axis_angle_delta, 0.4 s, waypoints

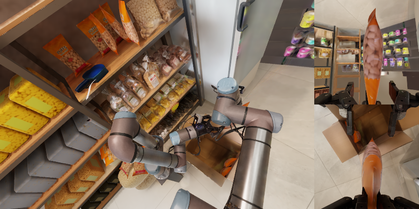R 588 36 1041, 27 -13 -96, 39 92 -1, 15. L 491 76 1004, 89 -41 -19, 42 91 0, 64. Camera 158 -98 1805, 18 60 -78, 69 -64 -34

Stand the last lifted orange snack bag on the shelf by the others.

right position: 0.0 0.0 -0.1; gripper: 1.5
left position: 9.3 -3.7 -2.0; rotation: 0.53 0.85 -0.06 5.5
